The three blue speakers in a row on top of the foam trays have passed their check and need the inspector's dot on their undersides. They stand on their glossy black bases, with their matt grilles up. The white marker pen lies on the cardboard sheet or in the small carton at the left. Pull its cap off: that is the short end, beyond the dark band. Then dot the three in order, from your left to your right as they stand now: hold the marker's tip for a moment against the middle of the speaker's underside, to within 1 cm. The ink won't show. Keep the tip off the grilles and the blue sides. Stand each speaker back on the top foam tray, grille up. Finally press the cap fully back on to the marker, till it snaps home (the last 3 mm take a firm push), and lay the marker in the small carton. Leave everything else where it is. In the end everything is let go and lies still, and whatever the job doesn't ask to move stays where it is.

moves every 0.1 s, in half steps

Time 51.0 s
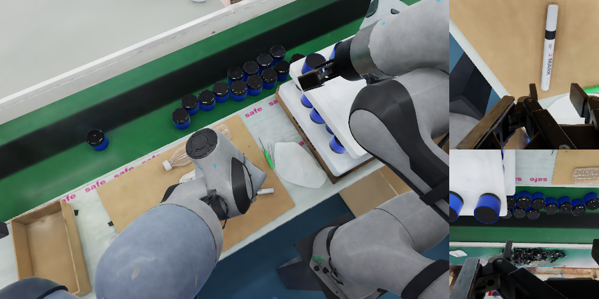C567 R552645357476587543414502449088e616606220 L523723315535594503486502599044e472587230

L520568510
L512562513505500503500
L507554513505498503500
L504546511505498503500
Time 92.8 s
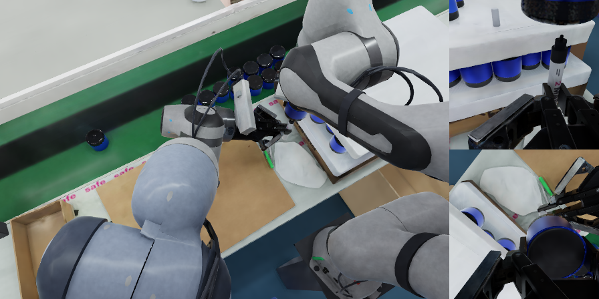C567 R548673352501600500404501528060e595583244 L548701350593535512513499401013e479603250

R497490487
R499492488
R500496491
R500498496
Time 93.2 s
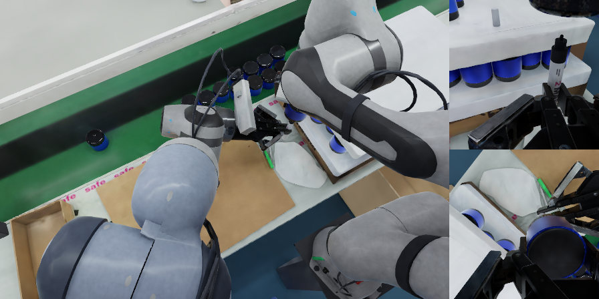C567 R548672350500600500404500527060e596584242 L548701350593535512513499401013e479603250

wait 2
R501504503
R500504504
R500502504
R500502504
R500502504
R500502504
R500502504
R500502504
R499508506
R498514508
R499522511
R498528513
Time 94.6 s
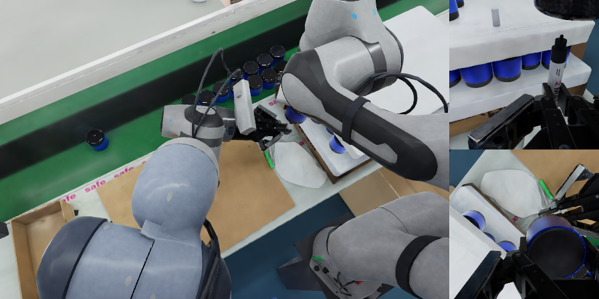C567 R548673349501600500404501527060e596585241 L548701350593535512513499401013e479603250

R496530516
R497526519
R495526520
R495528520
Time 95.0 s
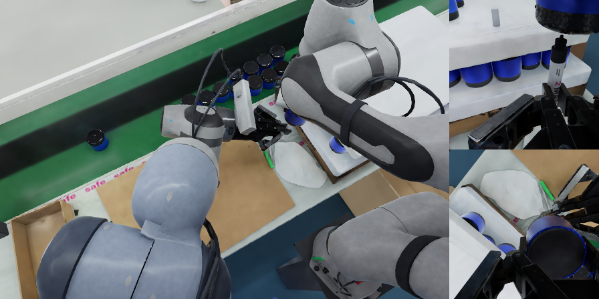C567 R548675349501600500404501527060e596584242 L548701350593535512513499401013e479603250

R495526520
R495524520
R495522518
R495518518
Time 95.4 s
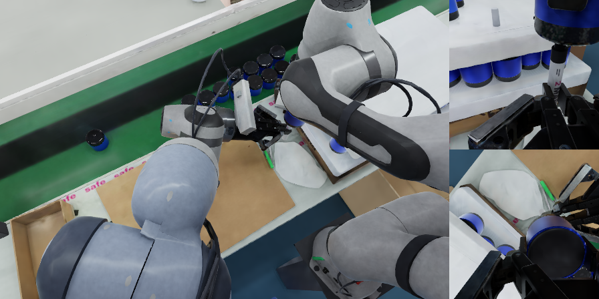C567 R548677349501600500404501527060e596584242 L548701350593535512513499401013e479603250

R495514518
R495512518
R495512518
R495512518
R495512518
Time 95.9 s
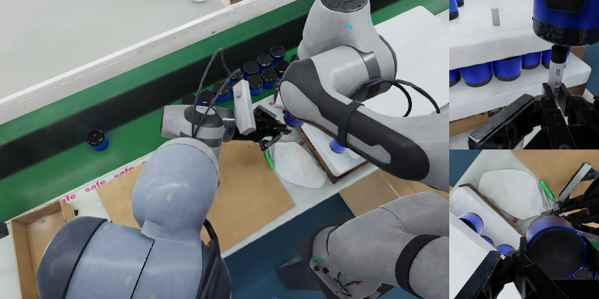C567 R548677350500600500404500527060e596584242 L548701350593535512513499401013e479603250

R496512516
R498510513
R499508511 L504496502
R499508511 L505494503
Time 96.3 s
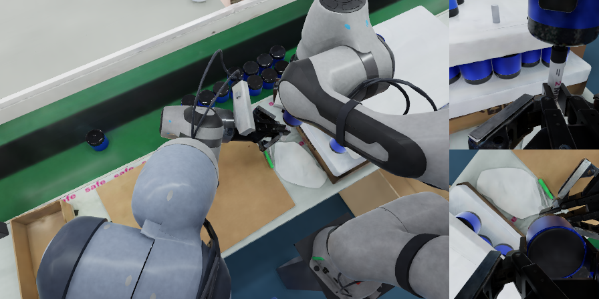C567 R548678350500600500404500527060e595584243 L548702350593535512513499401013e479603250

R500506509 L505492503
R500504509 L505492503
R500504509 L505492503
R501504507 L505492503
R501504507 L505492503
R501504507 L505492503
R501504507 L506492501
R501506507 L504494500
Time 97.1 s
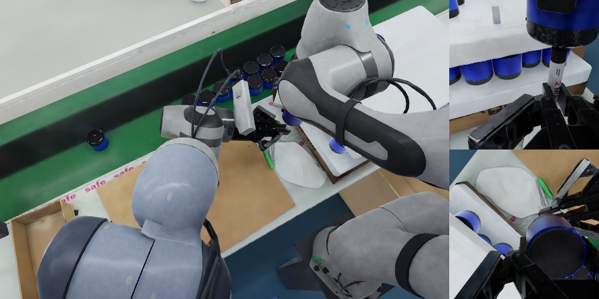C567 R548678351500600501404500527060e595584244 L548702350593535512513499401013e479603250

R502506505 L504494500
R502508505 L504496500
R502508505 L504496500
R502508505 L503496499
R502508505 L503496499
R502500505 L503496499
R502494505 L503496499
R504476509 L503496499
R507460513
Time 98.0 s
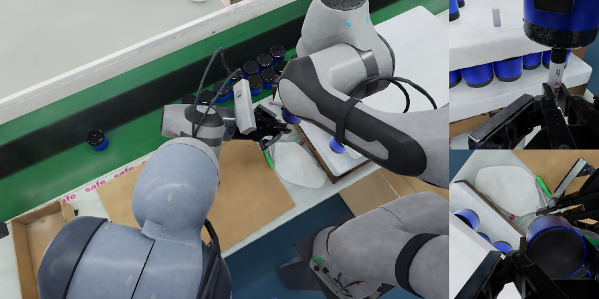C567 R547677352500600502404499527060e595583244 L549701351593535512513500401013e479603250

R519448532
R533440550 L495508497
R546448573 L488516496
R557460587495496497490 L487518498
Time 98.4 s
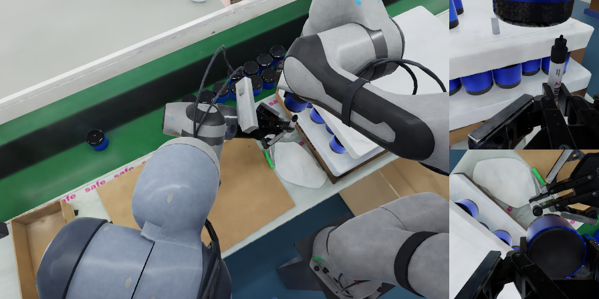C567 R549670358498600502404497529060e594582247 L550699351593534511512500401013e479602250

R561472592494496495490 L487518498
R563482593495494493490 L487518498
R562486594495494493490 L487518498
R559488595496494494490 L487518498
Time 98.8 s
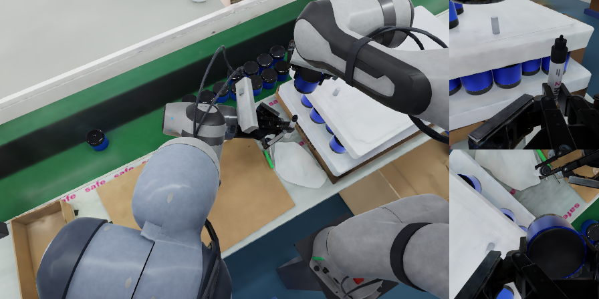C567 R555669369497600501405497530060e591579256 L550699351593534511512500401013e479602250

R546486573498494495490 L487518498
R548488574499494493490 L489516499
R550488579501494494490 L493512501
R550488577501494494490 L497508501
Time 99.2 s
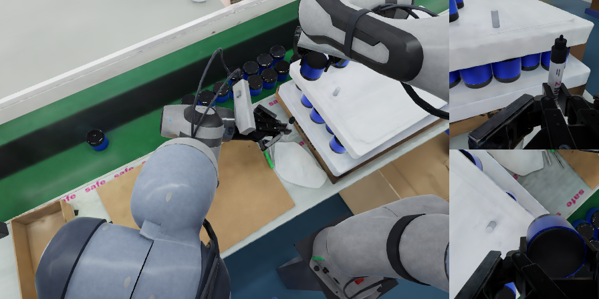C567 R561670381498600500405498530060e588578267 L548701350593534512513499401013e479602250

R554498584500494496490 L501504503
R557508587500494496490 L503504504
R550528575500494496490 L503502504
R541544561500494496490 L503502504
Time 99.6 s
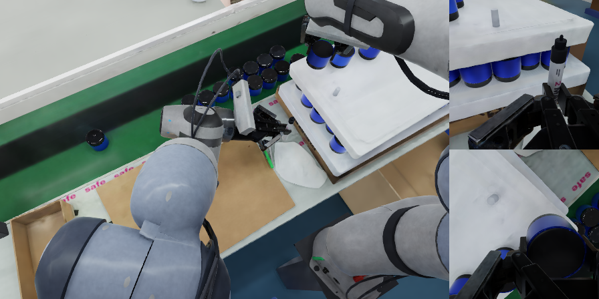C567 R566673392498600500405498530060e586578277 L548701350593534512513499401013e479602250

R529558540500494496490 L503502504
R520562523500494496490 L503502504
R516552513502494496490 L503502504
R514542503501492498490 L503502504
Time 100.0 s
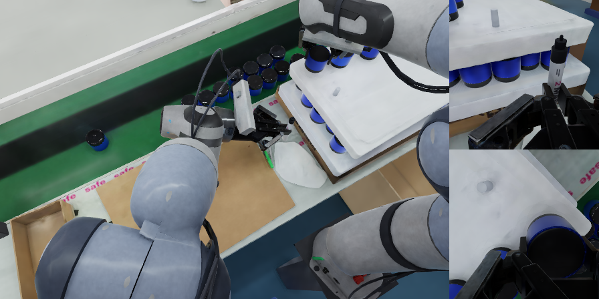C567 R568684396500600499405500530060e584578285 L548701350593534512513499401013e479602250

R515526497501492498490 L501502503
R516514495501494498490 L501502503
R515506497503494499490
R515502497503494499490
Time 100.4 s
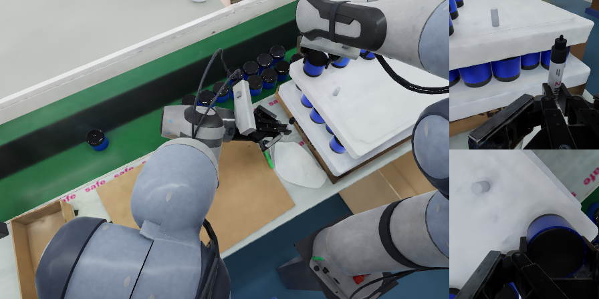C567 R568688396500600499404500530060e584579287 L548701350593535512513499401013e479602250

R515500497503494499490
R515500497503494499490
R515500497503494499490
R515500497503494499490
R515500497503494499528
R515500497503494499528
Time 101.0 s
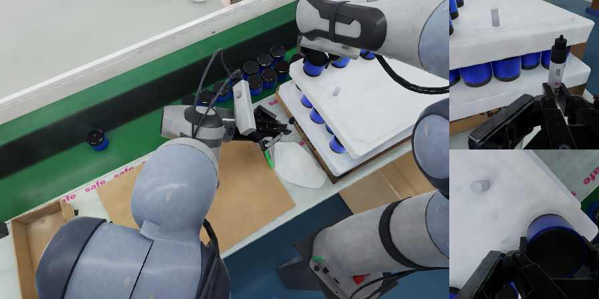C567 R568688397500600499404500529064e584579287 L548701350593535512513499401013e479602250

R514502494501496498528
R514500494500496500521
R512494495500496500508
R508490497
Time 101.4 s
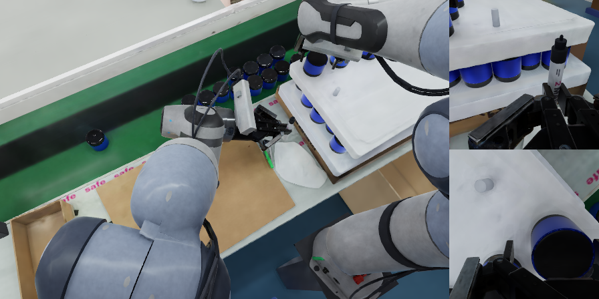C567 R569690396500600500404500528088e584579287 L548701350593535512513499401013e479603250

R505490496
R504490497
R502490496
R503490495
R503490495
R503490495
R502478496
R502464496
R504430497
R505396496
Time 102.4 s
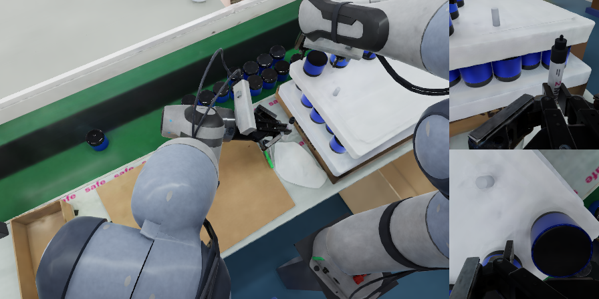C567 R569687397500600500404499528088e584578286 L548701350593535512513499401013e479603250

R521378499498500499500
R536374505498502499500
R560408515499506497500
R571446520497508496500
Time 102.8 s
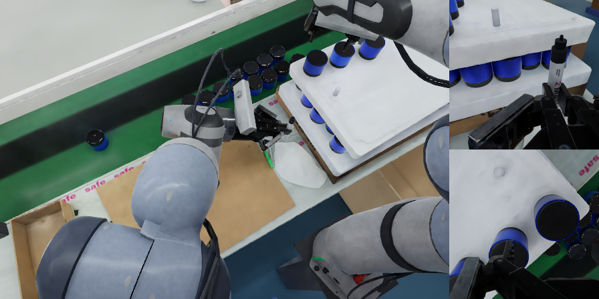C567 R573672400498600502405498530088e586578282 L548701350593535512513499401013e479603250

R572476521496508495500
R554490514495504497500
R542500515493504496500
R532504516493502496500
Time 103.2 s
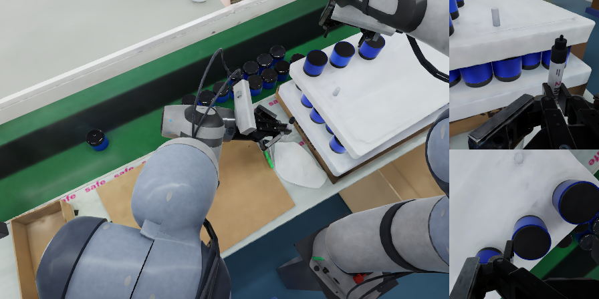C567 R582672401498600502406498534088e586578283 L548701350593535512513499401013e479603250

R527506518493502496500
R525506517495502497500
R522502518
R522500518
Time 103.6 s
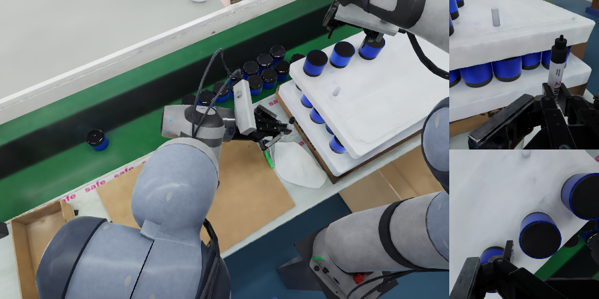C567 R585674402499600501406499535088e586578285 L548701350593535512513499401013e479603250

R517496515
R512500515
R511504514
R508504515
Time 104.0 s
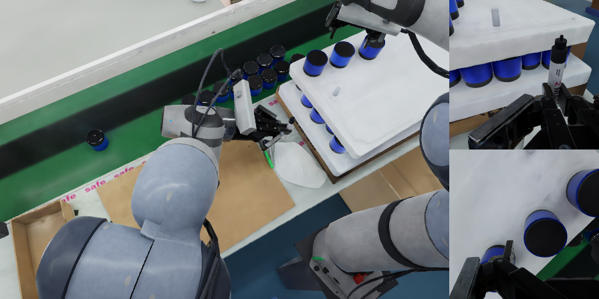C567 R587675403499600500406499535088e586579286 L548701350593535512513499401013e479603250

R506502514
R505498512
R504494511
R504492511
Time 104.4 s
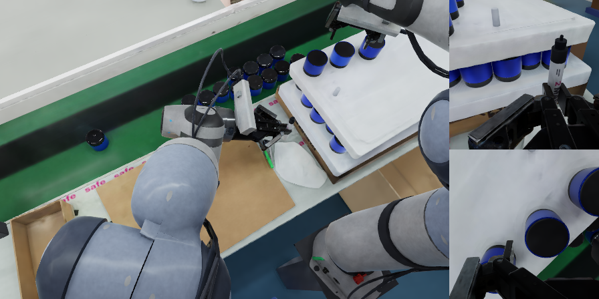C567 R587676403500600500406500535088e586579287 L548701350593535512513499401013e479603250

R502492510
R502492510
R502494510
R503494508
R501496507
R501496507
R502496505
R501496507
R501494507
R501494507
R502496505
R502496505
R502496505
R502496505
R502496505
R502496505
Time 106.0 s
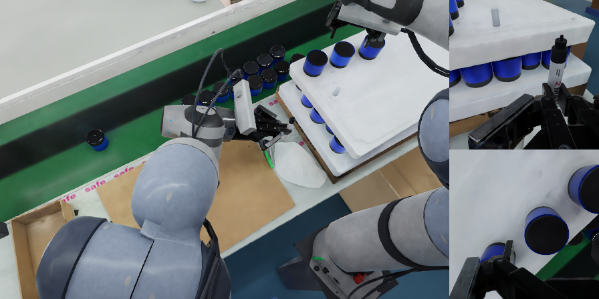C567 R587676404500600501406499535088e586579288 L548701350593535512513499401013e479603250

R500496504
hold
hold
R499498497
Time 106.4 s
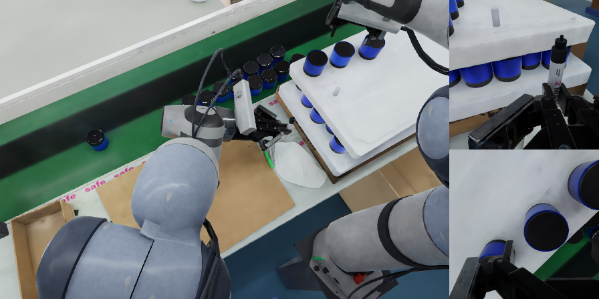C567 R588675405500600501406500535088e586579288 L548701350593535512513499401013e479603250

R498498495
R498498495
R498498495
R501508494
R502520492
R502542492
R503564490
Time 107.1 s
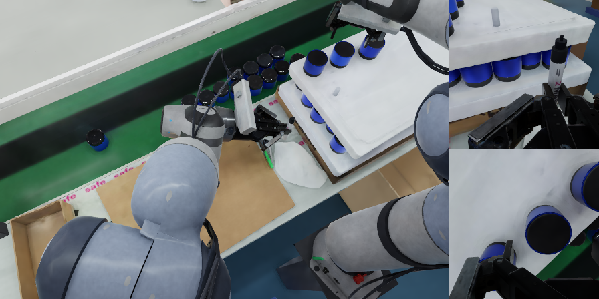C567 R588678405500600499406501535088e586579290 L548701350593535512513499401013e479603250

R501570494
R498570495
R496552495
R496534495
